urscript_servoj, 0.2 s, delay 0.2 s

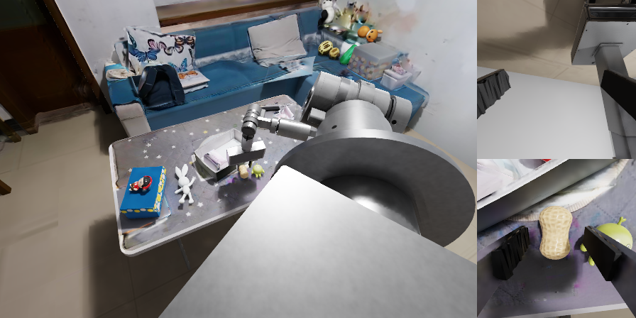R joints 97 -32 -98 -93 41 89 60, 455 -627 62, 16 -13 -98, -59 -80 0, 56. L joints 9 77 -138 13 42 119 -16, 542 450 161, -73 0 -68, 0 -100 0, 96. Torso joints 144. Base. Head -52 48. Camera 40 -49 918, 41 -53 -75, -80 -60 -1
servoj([1.6996, -0.5629, -1.7156, -1.6185, 0.7152, 1.5523, 1.0419]) # right
rq_move(107) # right
servoj([0.1631, 1.3369, -2.4004, 0.2201, 0.7386, 2.0801, -0.2879]) # left
rq_move(0) # left
set_torso([0.144])
set_base([0.000, 0.000, 0.0000])
set_head([-0.9159, 0.8390])

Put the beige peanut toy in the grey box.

servoj([1.6926, -0.5773, -1.7255, -1.5920, 0.6988, 1.5218, 1.0431]) # right
rq_move(108) # right
set_head([-0.9148, 0.8390])
